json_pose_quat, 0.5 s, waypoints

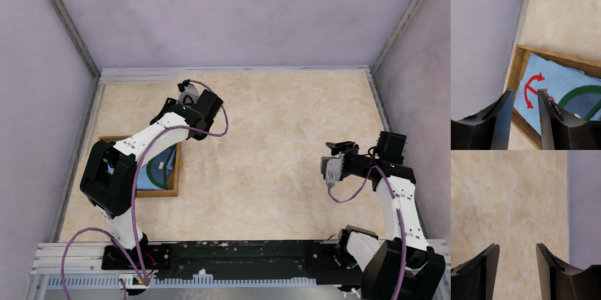R 270 -264 157, 56 69 -47, 66 -2 75, 39. L 365 246 190, 62 69 -36, 26 -62 -74, 25. Camera -181 21 949, 50 2 -86, 0 -100 -2
{"right": {"position": [0.270, -0.264, 0.157], "rotation": [0.032, 0.497, 0.698, 0.515], "gripper": 0.039}, "left": {"position": [0.365, 0.246, 0.190], "rotation": [0.433, -0.825, 0.032, -0.361], "gripper": 0.025}}

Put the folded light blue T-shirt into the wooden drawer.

{"right": {"position": [0.270, -0.263, 0.157], "rotation": [0.032, 0.496, 0.698, 0.516], "gripper": 0.040}, "left": {"position": [0.355, 0.249, 0.191], "rotation": [0.396, -0.853, 0.035, -0.337], "gripper": 0.026}}
